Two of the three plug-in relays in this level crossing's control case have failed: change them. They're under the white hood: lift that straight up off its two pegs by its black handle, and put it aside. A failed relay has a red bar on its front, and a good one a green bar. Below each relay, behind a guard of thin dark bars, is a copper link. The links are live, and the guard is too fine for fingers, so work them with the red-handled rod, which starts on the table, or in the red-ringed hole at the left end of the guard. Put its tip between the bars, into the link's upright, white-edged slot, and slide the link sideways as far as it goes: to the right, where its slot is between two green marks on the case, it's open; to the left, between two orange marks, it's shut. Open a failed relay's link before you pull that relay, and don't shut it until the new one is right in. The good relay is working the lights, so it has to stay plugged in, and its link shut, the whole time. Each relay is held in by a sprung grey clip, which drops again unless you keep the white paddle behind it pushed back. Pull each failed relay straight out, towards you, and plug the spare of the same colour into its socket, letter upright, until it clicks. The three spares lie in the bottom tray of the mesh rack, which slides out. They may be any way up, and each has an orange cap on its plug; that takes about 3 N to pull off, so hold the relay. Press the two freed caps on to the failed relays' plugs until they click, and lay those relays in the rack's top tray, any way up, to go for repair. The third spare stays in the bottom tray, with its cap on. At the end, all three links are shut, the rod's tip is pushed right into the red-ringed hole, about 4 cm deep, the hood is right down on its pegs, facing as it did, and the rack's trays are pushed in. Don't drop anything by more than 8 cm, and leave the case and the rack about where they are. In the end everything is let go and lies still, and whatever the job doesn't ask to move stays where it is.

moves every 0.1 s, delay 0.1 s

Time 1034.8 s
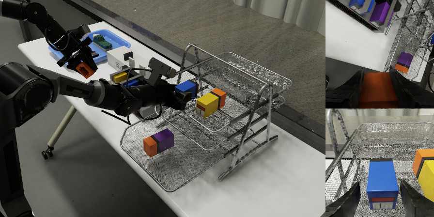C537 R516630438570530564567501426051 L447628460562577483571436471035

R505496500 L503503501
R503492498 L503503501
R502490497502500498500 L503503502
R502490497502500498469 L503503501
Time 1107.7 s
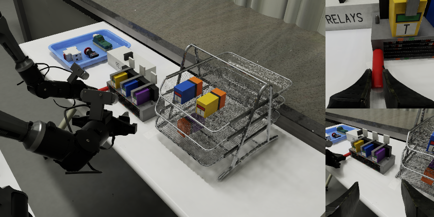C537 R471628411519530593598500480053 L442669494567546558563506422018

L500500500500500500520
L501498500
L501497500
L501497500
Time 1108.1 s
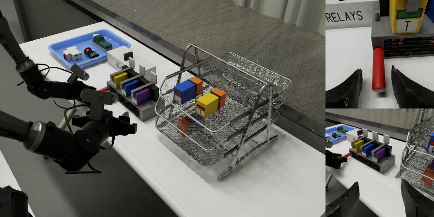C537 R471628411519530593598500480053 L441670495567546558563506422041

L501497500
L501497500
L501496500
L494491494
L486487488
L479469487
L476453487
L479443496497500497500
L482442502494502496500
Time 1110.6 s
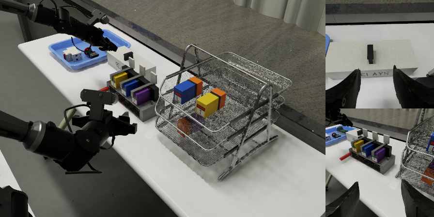C537 R471628411519530593598500480053 L455639527562564546560499420045

L508498515499497504500
L504495510499498503500
L503494507
L503493506498499501500
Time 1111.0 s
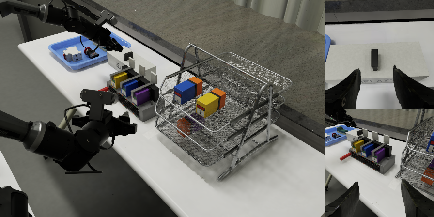C537 R471628411519530593598500480053 L458642532558567547562502421045

L503492506
L503492505498499501500
L502492504
L503491504498499500500
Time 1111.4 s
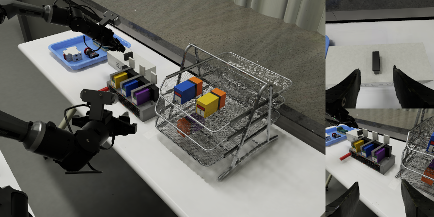C537 R471628411519530593598500480053 L460644535556569546562502421045

L501489503
L500488501
L498486499
L498485498
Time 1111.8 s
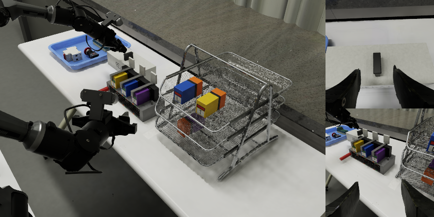C537 R471628411519530593598500480053 L461646536555570545562502421045

L498485498
L498485498
L498485498
L499485498
L499486499
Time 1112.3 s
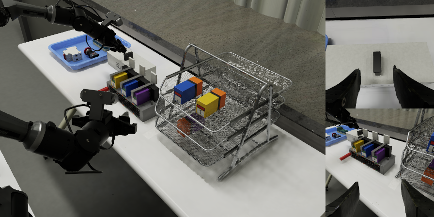C537 R471628411519530593598500480053 L461645536555571544562501422045

L500489499
L500493499
L500494499
L500494499
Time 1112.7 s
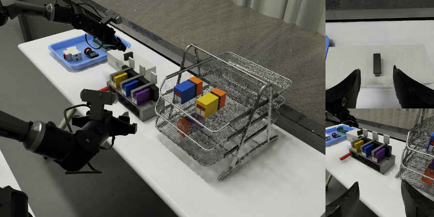C537 R471628411519530593598500480053 L461644536555570545562501422045

L500494499
L500495500
L500496500
hold
hold
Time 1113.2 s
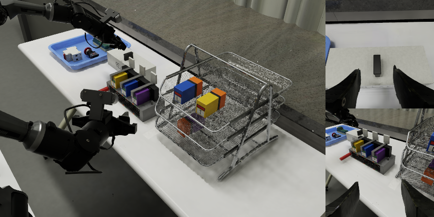C537 R471628411519530593598500480053 L461642536556570545562501422045

hold
L507508505
L513516510499499501500
L518526515
L519537516498499503500
L516535515498500503500
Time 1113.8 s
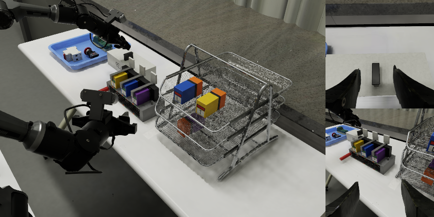C537 R471628411519530593598500480053 L465645539556569545563500422045

L513529512
L507518507
L503509504
L501504502
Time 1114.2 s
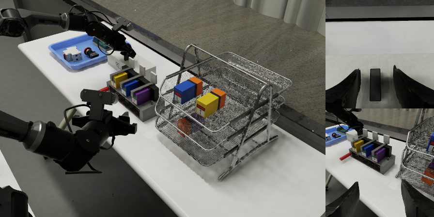C537 R471628411519530593598500480053 L469654542554571544563500422045

L501502501
L500503501500500501460
L499504501500500501460
L499504500500500501470
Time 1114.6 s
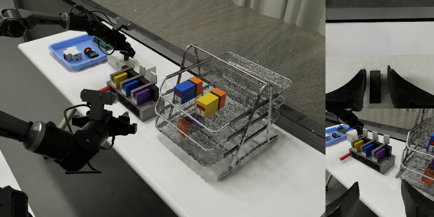C537 R471628411519530593598500480053 L470653542555571544563500422022

L500505500500500501487
L500505500500500501487
L499504500500500500487
L499504500
L500505500
L500505500
L500505500
L499492500
L499479499
L498458499
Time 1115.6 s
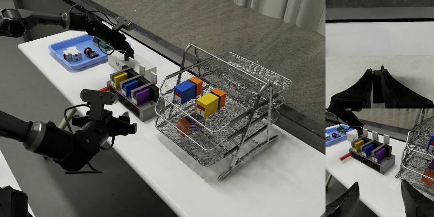C537 R471628411519530593598500480054 L469653542554572544563500422013

L498438499
L499428500
L498426500502500497490
L497437499502499498490
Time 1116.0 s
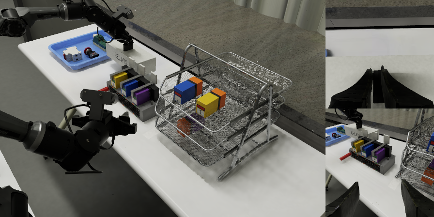C537 R471628411519530593598500480054 L469639542553573543563501422013

L497450498
L497462494501500498490
L496468491502501498490
L495471481501501499490
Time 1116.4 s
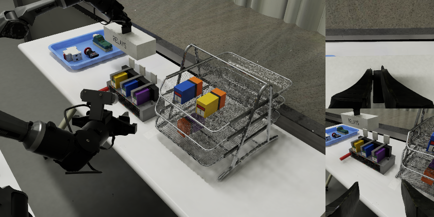C537 R471628411519530593598500480054 L469624542553572545564501423013

L495467472501500499490
L495469468
L495476470
L494485469502500498490
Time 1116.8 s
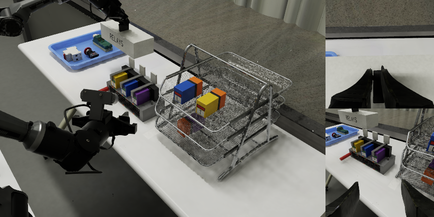C537 R471628411519530593598500480054 L467618534552573543563501422013

L494489468503500498490
L494491463504500497490
L494490460504500496490
L495490463504500496490
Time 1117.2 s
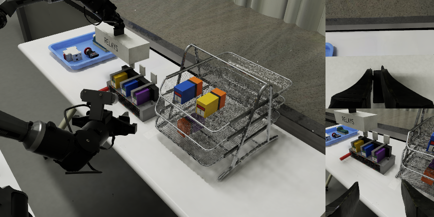C537 R471628411519530593598500480054 L464617522551574543563502422013

L497491463503499496490
L498494462503499497490
L498496460503499498490
L499496474504500498490
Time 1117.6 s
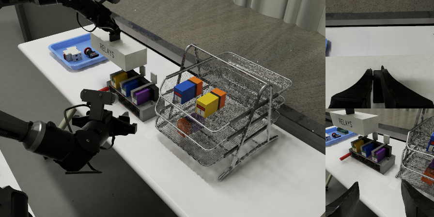C537 R471628411519530593598500480054 L462616508552573545564502423013

L506498475504500498490
L512500472504500499490
L514502468504499499490
L511503477503499500490
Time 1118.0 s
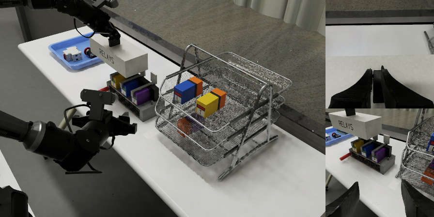C537 R471628411519530593598500480054 L464616497554571545563501422014

L512509482503498501490
L512511486504498502490
L512512489504498502490
L511511489504499502490
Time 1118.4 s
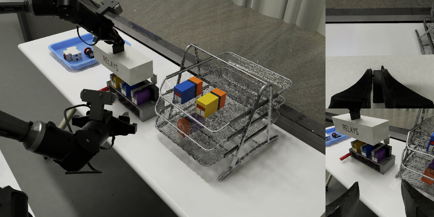C537 R471628411519530593598500480054 L468618489555571545563500422014

L509508492504498501490
L505508498505498501490
L502508503505498501490
L501509505505499501490
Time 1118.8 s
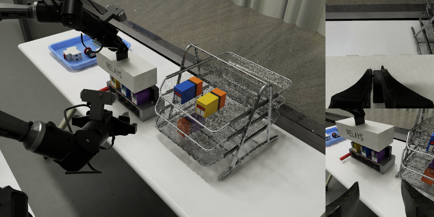C537 R471628411519530593598500480054 L471621484554571545563500423014

L501511506505499501490
L501511505505499501490
L501510505505500501490
L501507504504500501490
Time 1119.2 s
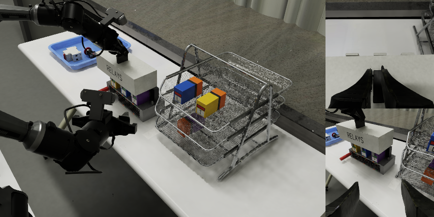C537 R471628411519530593598500480054 L471624484554571546564501423014

L501505504504500501490
L501502505505499501490
L500502505505499501490
L500502505505500502490
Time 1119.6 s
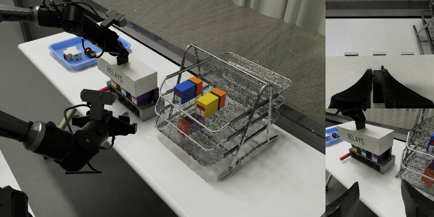C537 R471628411519530593598500480054 L471625484554570546564500423014

L500502505504500502490
L500502505504500502490
L500502505504500502490
L500502505504500502490
L500502505504500502490
L500502505504500502490
L500502505505499502490
L500501505504499501490
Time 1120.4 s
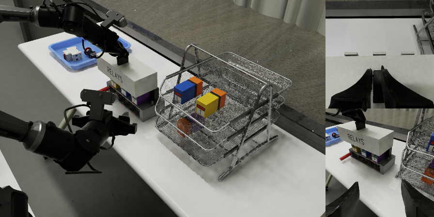C537 R471628411519530593598500480054 L471625484554571546564501423014

L499500505504499501490
L499499504504500501490
L499499504503500501490
L499499504503499501490
L499499504503499501490
L499499504503499501490
L499499504503499501490
L499499504503499501490
L499499504503499501490
L499499504503499501490
L499499504503499501490
L499500503503500501490
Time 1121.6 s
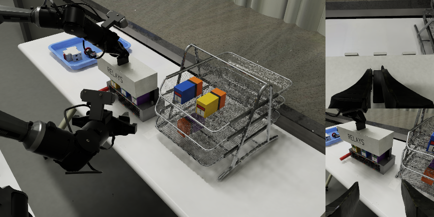C537 R471628411519530593598500480054 L471625485554570547564502423014

L499500502
hold
hold
hold
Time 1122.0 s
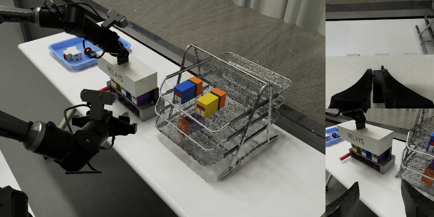C537 R471628411519530593598500480054 L471625486553570548564504423014

L504506500499501500490
L508511500497501499490
L508515500497501499490
L507515499497501499490
L504513500
L502512501
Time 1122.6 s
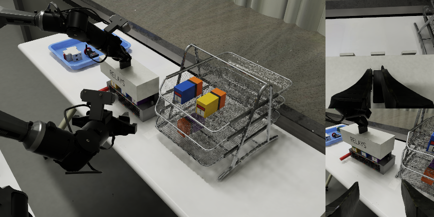C537 R471628411519530593598500480054 L473629485554570546563503422014

L501511502
L501510502
L501510503
L501509503
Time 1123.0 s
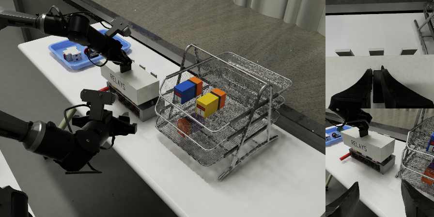C537 R471628411519530593598500480054 L473633484554571545563502422014

L501506503
L501504503
L500502503
L500501503
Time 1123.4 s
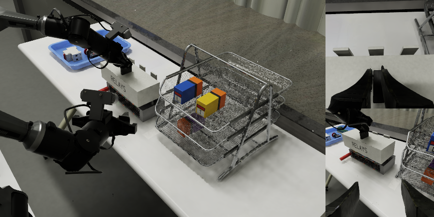C537 R471628411519530593598500480054 L473634484554571545563502422014

L500501503
L500501503
L500501503
L500501503
L500501503
L500501502
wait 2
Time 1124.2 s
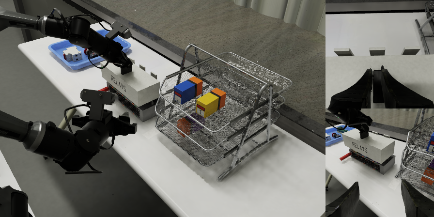C537 R471628411519530593598500480054 L473634485554571545563501422014

hold
L500503500
L500506500
L500507501
L500508501
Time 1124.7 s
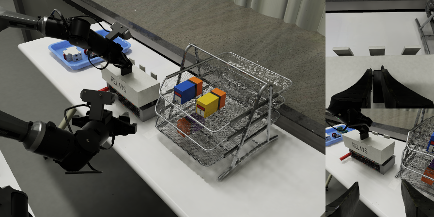C537 R471628411519530593598500480054 L473636485554571545563501422014

L500508501
L500508501
L501508501
L501508501499500500490
